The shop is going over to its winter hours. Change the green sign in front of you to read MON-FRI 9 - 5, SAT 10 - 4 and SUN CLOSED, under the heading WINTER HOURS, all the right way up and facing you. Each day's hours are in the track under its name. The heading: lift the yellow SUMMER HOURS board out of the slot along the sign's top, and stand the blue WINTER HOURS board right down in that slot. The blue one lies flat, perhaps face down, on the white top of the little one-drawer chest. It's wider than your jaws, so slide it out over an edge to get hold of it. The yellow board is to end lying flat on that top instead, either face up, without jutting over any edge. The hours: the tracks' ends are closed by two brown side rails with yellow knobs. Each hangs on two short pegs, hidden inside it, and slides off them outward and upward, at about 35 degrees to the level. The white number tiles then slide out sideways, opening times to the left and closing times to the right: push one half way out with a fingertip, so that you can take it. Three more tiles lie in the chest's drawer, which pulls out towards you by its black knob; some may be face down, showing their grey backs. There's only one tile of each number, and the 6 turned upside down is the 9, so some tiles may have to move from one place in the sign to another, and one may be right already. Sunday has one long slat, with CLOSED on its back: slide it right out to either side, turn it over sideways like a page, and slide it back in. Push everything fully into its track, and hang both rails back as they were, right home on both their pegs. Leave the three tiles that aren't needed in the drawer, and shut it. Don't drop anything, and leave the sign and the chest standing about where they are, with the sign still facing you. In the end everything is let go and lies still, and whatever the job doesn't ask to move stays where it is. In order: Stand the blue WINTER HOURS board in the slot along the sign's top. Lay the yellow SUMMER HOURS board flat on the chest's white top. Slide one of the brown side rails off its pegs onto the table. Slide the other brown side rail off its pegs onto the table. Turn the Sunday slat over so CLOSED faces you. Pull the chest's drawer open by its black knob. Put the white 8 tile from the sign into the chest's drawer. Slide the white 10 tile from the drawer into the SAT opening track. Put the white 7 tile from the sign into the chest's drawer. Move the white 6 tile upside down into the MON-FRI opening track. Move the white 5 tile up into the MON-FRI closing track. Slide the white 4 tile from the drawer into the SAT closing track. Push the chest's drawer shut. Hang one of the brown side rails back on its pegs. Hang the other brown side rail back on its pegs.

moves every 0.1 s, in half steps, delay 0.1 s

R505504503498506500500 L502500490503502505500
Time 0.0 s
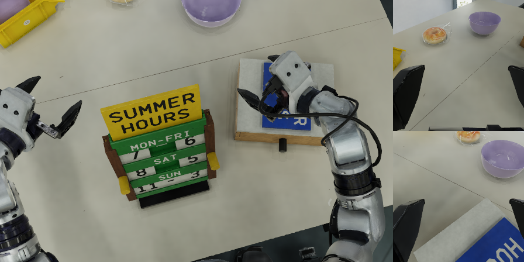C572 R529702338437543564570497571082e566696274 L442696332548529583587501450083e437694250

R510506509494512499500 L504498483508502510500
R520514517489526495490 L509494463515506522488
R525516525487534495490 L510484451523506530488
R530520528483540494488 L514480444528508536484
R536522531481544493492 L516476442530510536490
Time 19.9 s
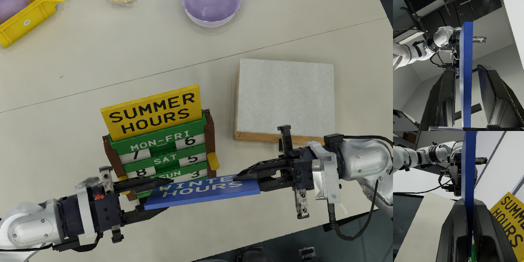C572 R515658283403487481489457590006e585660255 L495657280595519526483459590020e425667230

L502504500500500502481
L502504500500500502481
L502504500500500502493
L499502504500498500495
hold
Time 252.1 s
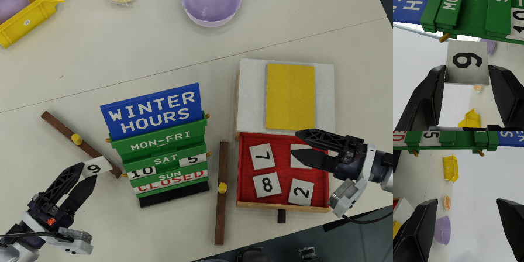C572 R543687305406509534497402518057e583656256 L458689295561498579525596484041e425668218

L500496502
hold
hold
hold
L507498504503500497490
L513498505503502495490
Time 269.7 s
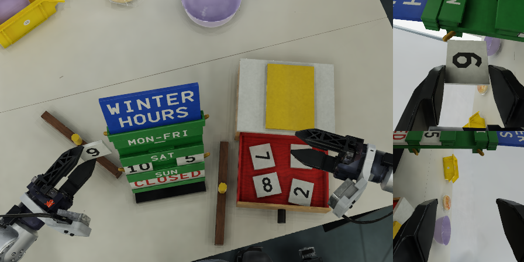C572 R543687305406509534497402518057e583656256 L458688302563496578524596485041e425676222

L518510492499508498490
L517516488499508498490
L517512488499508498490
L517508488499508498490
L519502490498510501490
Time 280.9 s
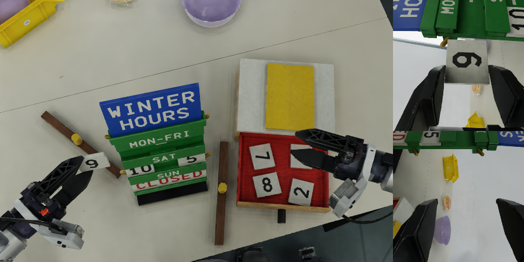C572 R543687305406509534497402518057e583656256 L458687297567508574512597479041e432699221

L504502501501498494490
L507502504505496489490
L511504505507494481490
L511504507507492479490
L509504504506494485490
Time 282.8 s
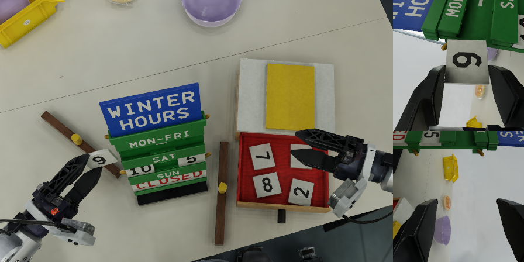C572 R543687305406509534497402518057e583656256 L461688298564496576525595484041e435705220

L509508506
L504508507
L501512504
L502516500
L502512499
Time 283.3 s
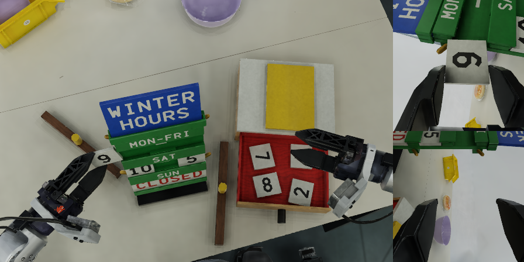C572 R543687305406509534497402518057e583656256 L462689299565496576525595484041e436705221

L500510500
L502506500499498506490
L504504501498500510490
L508500502496502516490
L510498502493502519490
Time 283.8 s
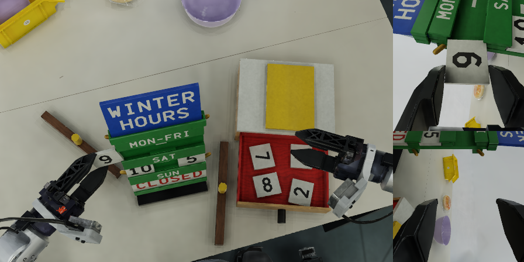C572 R543687305406509534497402518057e583656256 L463690299565499576521596483041e436705221

L510498502494502517490
L510498500495502513490
L506498499498502508490
L504500499
hold
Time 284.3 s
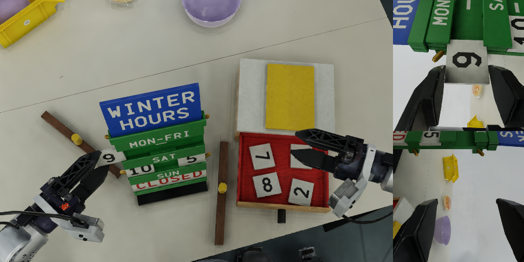C572 R543687305406509534497402518057e583656256 L464689299565507576513597480041e434703222

hold
L510500502499502504490
L517498504497502505490
L523498506496502507490
L526498504498502508490
L517498504499502506514
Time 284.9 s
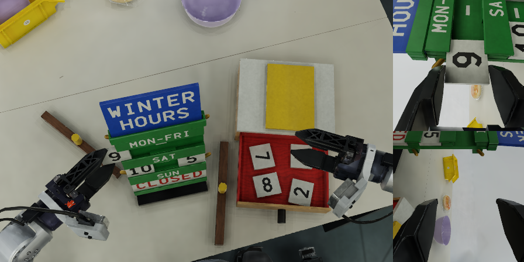C572 R543687305406509534497402518057e583656256 L467689300566510575510597478041e433702223

L510498502501500504514
L504498501501500502512
hold
hold
hold
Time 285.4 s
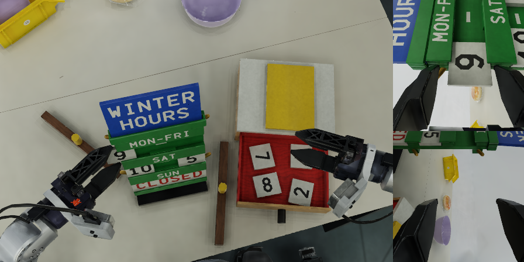C572 R543687305406509534497402518057e583656256 L469688300566511574509597478053e433702223

hold
L496500493
L492498484
L482494473500500500496
L477488468
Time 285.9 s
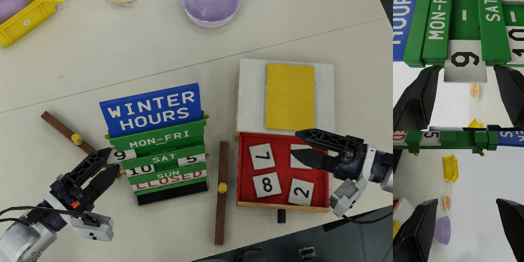C572 R543687305406509534497402518057e583656256 L467689298566512575508597477053e433702222

L474488479504502501479
L473490491506504501481
L471496501504502501472
L471498501502502500481
L479498509502502500484
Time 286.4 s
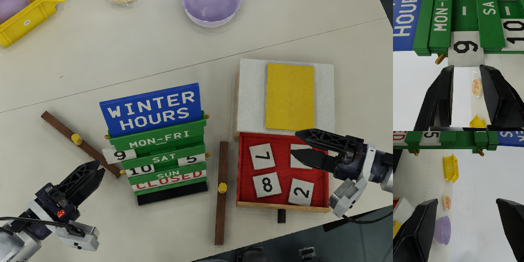C572 R543687305406509534497402518057e583656256 L462688296567512573506598479015e432700221

L488500518502502500493
L499504522500500500490
L507510522498500500494
L518508519
L526504512
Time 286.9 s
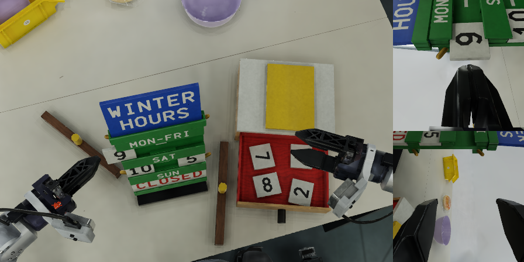C572 R543687305406509534497402518057e583656256 L463688300568511573505598481000e432700224

L533502508
L534500504
L528500505
L524500504
L514500501
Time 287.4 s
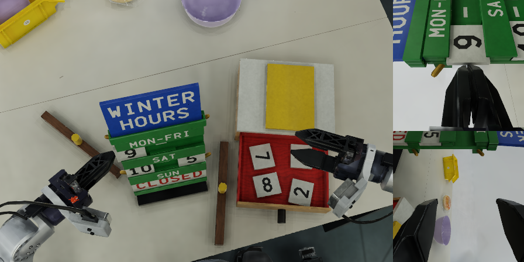C572 R543687305406509534497402518057e583656256 L469689301568511573505598480000e433702225

L506498499
L499498496
L494498492
L487496487
L481492485
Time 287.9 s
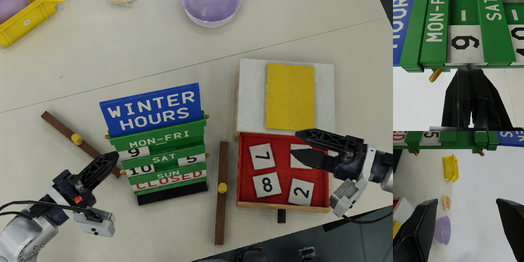C572 R543687305406509534497402518057e583656256 L469689301567512573505598480000e433702225

L479492485
L481494487
L482494488
L482494489
L482496489
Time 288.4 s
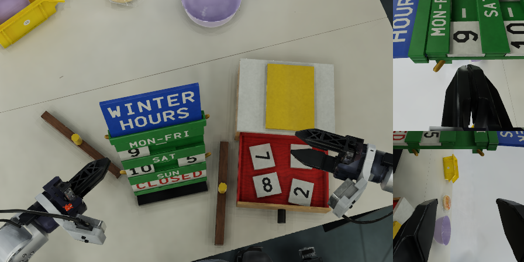C572 R543687305406509534497402518057e583656256 L465688298567512573505598480000e433701222

L484496490
L489496493
L495496497
L496496499
L496498499
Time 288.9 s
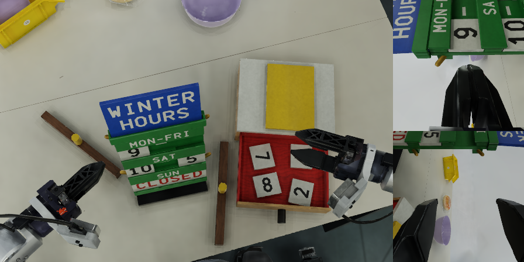C572 R543687305406509534497402518057e583656256 L464688297567511573505598480000e432701221

L496498499
L496498499
hold
hold
hold
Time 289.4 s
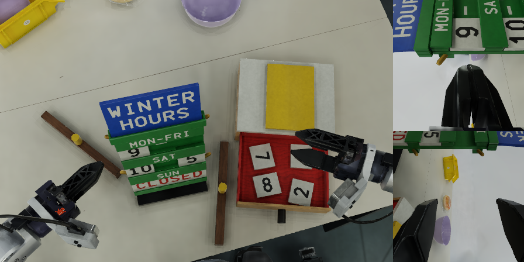C572 R543687305406509534497402518057e583656256 L464688297567511573506598480000e432700221

hold
Re502502500
hold
hold
hold
hold
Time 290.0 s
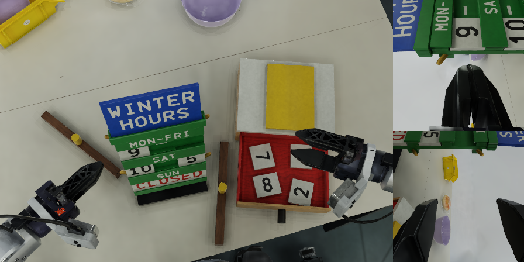C572 R543687305406509534497402518057e583656256 L463688297567511573506598480000e433701220

hold
R492506500 L505504495
R486510499500502500500 L513508489
R467520498 L528514478500498500500
R456528495500504502500 L538518472
R442536494500506502500 L547524474500496500500
R434544492500506502500 L553528484
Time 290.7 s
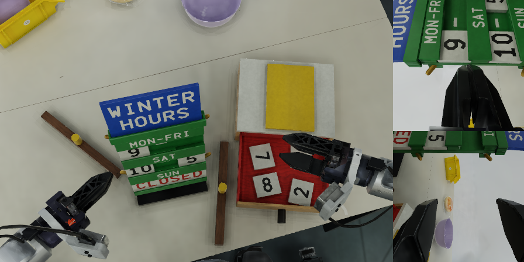C572 R536692304407510536497402518057e583657256 L469692292567512574507597478000e435704216

R440538494 L549528491
R446534495500504502500 L547534503500498502500
R452530494500506500500 L542534512
R456528493 L539534516498498501500
R464524495 L534528512
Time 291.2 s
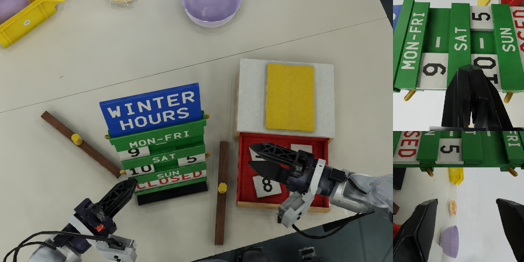C572 R525699303408509539498402518057e584661258 L477698293565512575508597478000e440709214

R470518495 L531522509500498502500
R479514495 L525514506
R483510494 L521510505
R483510494 L520510503
R482510491500500500500 L522510503
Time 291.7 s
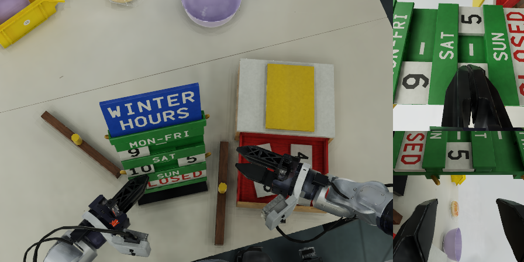C572 R521702303409509541499402519057e584665260 L481702295563513576508597477000e443712216

R480510491 L522510503500500498500
R480510491 L520512503
R483508492 L518508502
R489504493 L515506499
R493502494 L510504500
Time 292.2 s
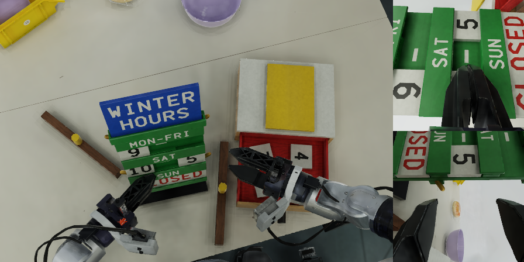C572 R518704303410509542499402519057e584667261 L483703296563513577508597477000e445713216

R494500492 L508502500
R494500492 L509500498
R494500492 L509500498
R495498495 L509498498
R497500497 L509498498
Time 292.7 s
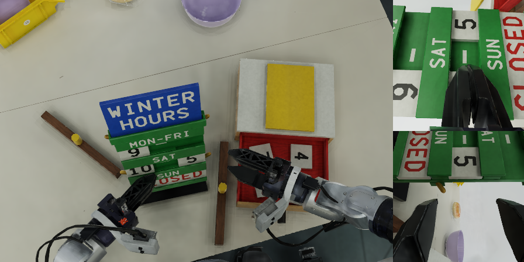C572 R518704302409509541499402519057e584667261 L483704296563513577508597477000e445713216

L506498499
hold
hold
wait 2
L506500508
L515502514501500502500
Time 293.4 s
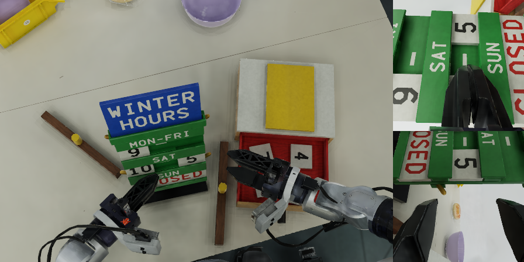C572 R518704302409509541499402519057e584668261 L484703296563512576508597478000e446714218

L526506527503500505500
L532512537502498507500
L527514533
L516516527
L513514515
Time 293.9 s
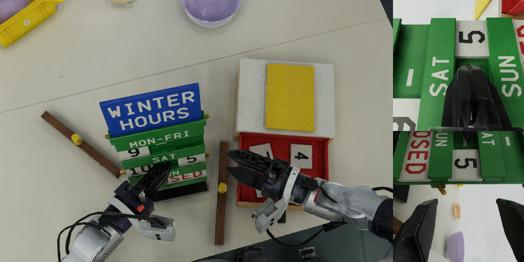C572 R517704302409509541499402519057e584668261 L490704302563511577506598481000e449716223

L518508512
L522506510
L528506511
L528506511
L527506509
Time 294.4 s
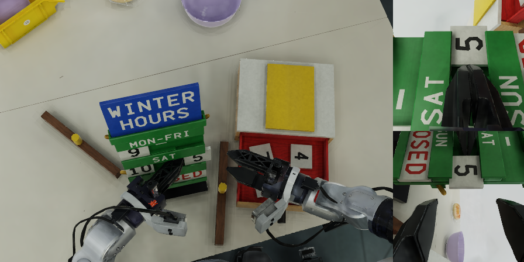C572 R517704302409509541499402519057e584668261 L496704303564511576506598481000e451717226

L515506506
L505504505
L494502499
L490500491
L480498483
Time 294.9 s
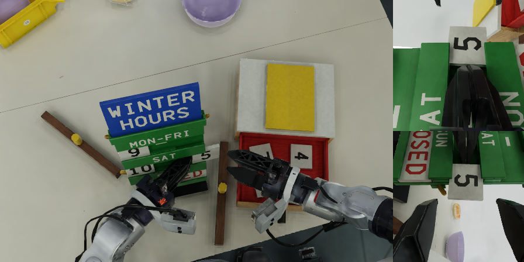C572 R517704302409509541499402519057e584668261 L498705304563512577505598480000e453718226

L477496476
L479492474
L485490478
L491492486
L493496488
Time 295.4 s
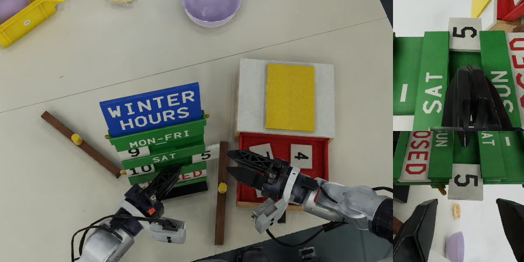C572 R517704302409509541499402519057e584668261 L493704300562512577505598480000e450717222

L491498487
L489498485
L489494485
L491494487
L494496492
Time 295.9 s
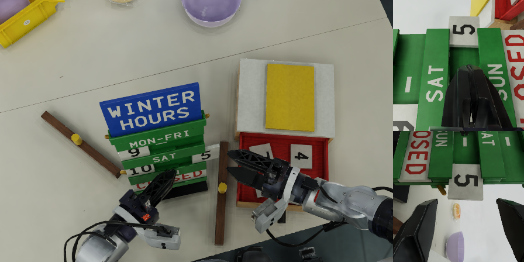C572 R517704302409509541499402519057e584668261 L491704297562513577505598480000e449716219

L497496495
L499498496
hold
hold
hold
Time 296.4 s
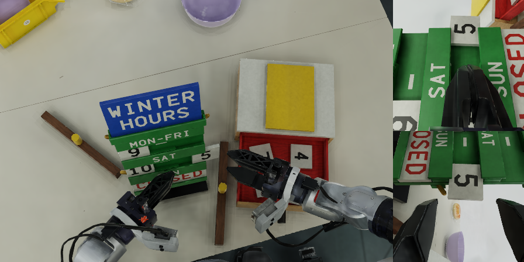C572 R517704302409509541499402519057e584668261 L491703297562512577505598480000e449716219

hold
hold
hold
hold
R491500504
R481502510500498502500
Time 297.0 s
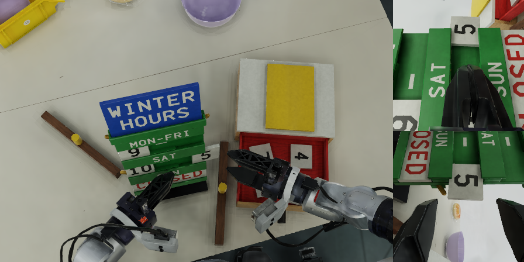C572 R517704302409509540499402519057e583669262 L491703296563512577505598480000e449716218

R469504517501496502500
R461504524501496502500
R468504521
R479504518
R491502510
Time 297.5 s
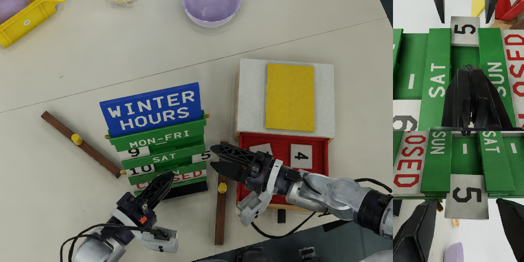C572 R510705305407507537499402518057e582674265 L491703296563512577505598480000e449716218

R497498505
R499496504500502500460
R500496502500500502460
R500498502500500500460
R500500500498500500460
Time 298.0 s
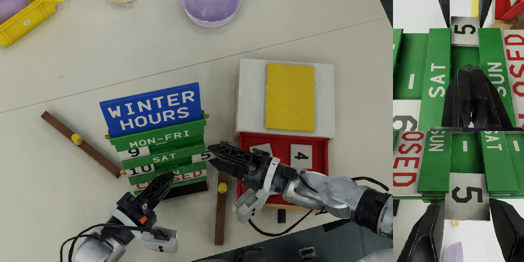C572 R509705306408507538500402518041e581675266 L491703296563512577505598480000e449716218

R500500500498500500460
R500500500498500500460
R508500502
R517500504
R531500508
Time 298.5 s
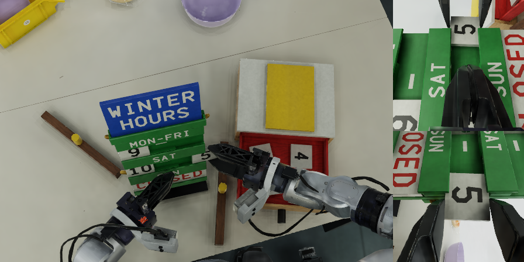C572 R510705306408508537499402519041e582674265 L491703296563512577505598480000e449716218

R541500510
R546496499
R548492487
R539468466502502511490
R526444453500502518490
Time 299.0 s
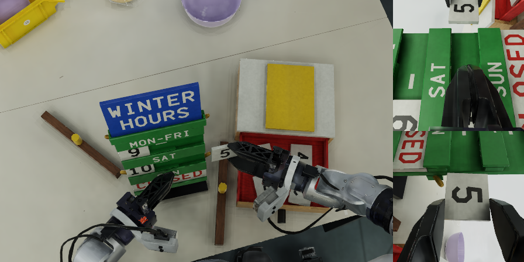C572 R520704306408508539500402519041e583669262 L491703296563512577505598480000e449716218

R503428486498502524490
R489422530496504526490
R487442544497504520490
R498470534498504510490
R499488522
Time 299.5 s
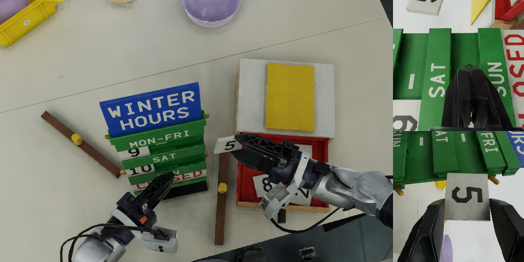C572 R519692307409496541513403520041e584665261 L491703296563512577505598480000e449716218

R498488518
R500488518499502504490
R500488516
R500492510
R502494507
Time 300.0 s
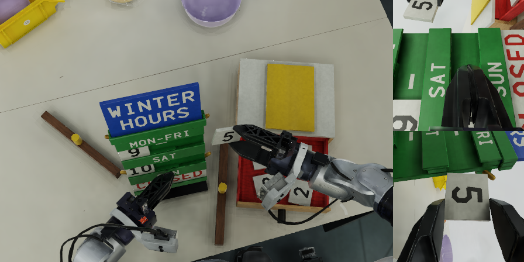C572 R518691310409496540514403521041e583666262 L491703296563512577505598480000e449716218

R501496504
R501496504
R501494504
R501494504
R501496502
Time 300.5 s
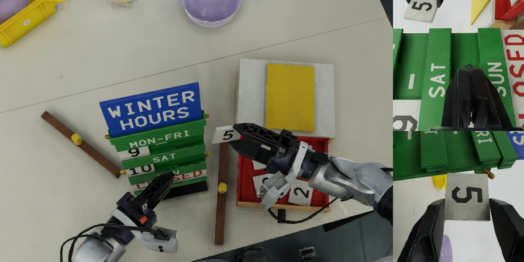C572 R518690310409495541514403521041e583666262 L491703296563512577505598480000e449716218

hold
hold
hold
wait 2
R494498499500502498490
R488496499501504494490
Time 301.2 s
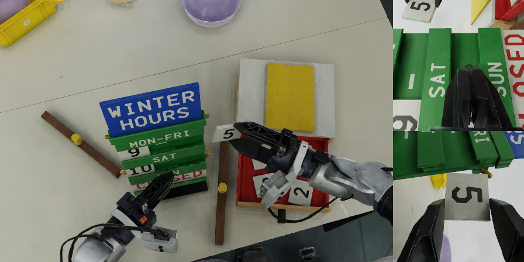C572 R518690311409495541515403521041e583666262 L491703296563512577505598480000e449716218

R482496498502504492490
R478496497501502494490
R482500498
R484502500
R489506502
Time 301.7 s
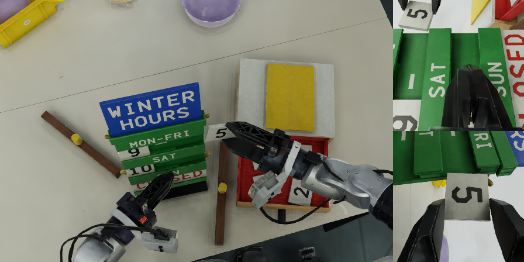C572 R515689310410497543512403519041e583666262 L491703296563512577505598480000e449716218

R493508502
R498512501
R500514500
R502514499
R502512499
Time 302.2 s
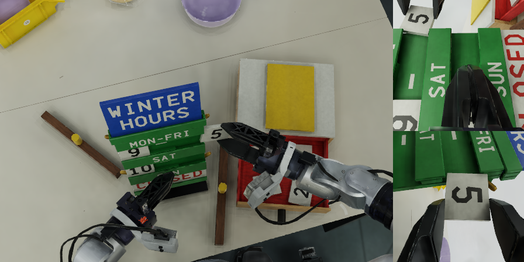C572 R513690310409496542514403520041e583667263 L491703296563512577505598480000e449716218

R500508500500500492490
R496504499501498488490
R496502499500498484490
R494500499500498482490
R494498501502498482490
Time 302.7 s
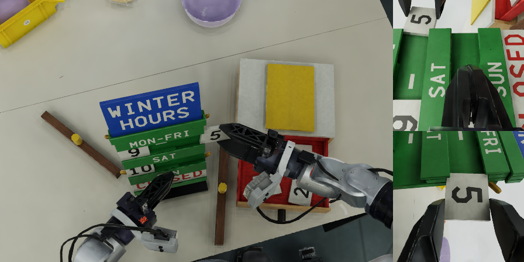C572 R513690310409503541506402519041e583666263 L491703296563512577505598480000e449716218

R494498501502498484490
R498498501500500490490
hold
hold
hold
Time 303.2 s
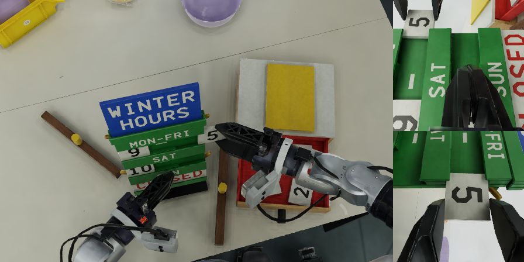C572 R512689310408508539500402519041e583665263 L491703296563512577505598480000e449716218

hold
hold
hold
hold
R494500499
R487500495501500496490
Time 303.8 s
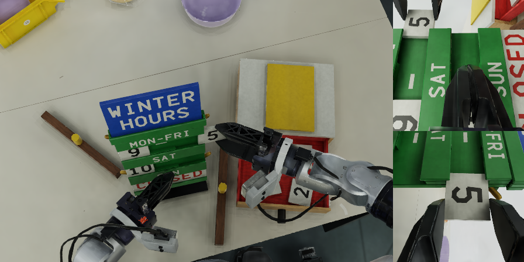C572 R512689310409509540499402519041e582665263 L491703296563512577505598480000e449716218

R477498492501500494490
R473498491501500494490
R481498493501500496514
R491500496500500498513
R497500497500498500511
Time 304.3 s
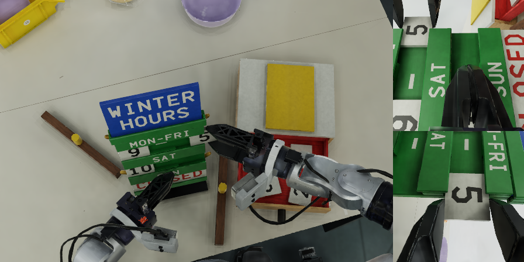C572 R509689309410512541495402517051e582665264 L491703296563512577505598480000e449716218

R497500497
R497500497
R497500497
hold
R506500493
